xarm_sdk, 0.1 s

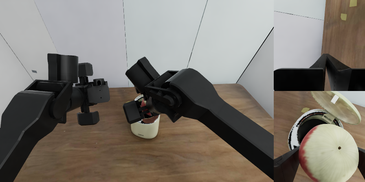R 356 -28 209, 59 0 -81, 22 -96 15, 70. L 411 173 240, 78 -14 -61, -62 -5 -78, 0. Camera 58 43 574, 72 -5 -69, -7 -100 -1
right.set_servo_cartesian([355.5, -28.1, 209.1, 169.2, -34.9, 18.9])
right.set_gripper_position(695)
left.set_servo_cartesian([410.8, 173.2, 240.3, -128.2, -7.4, -94.4])
left.set_gripper_position(0)

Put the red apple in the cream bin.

right.set_servo_cartesian([362.4, -8.7, 208.2, 169.5, -34.9, 18.5])
right.set_gripper_position(636)
left.set_servo_cartesian([410.8, 173.4, 240.0, -128.3, -7.4, -94.4])
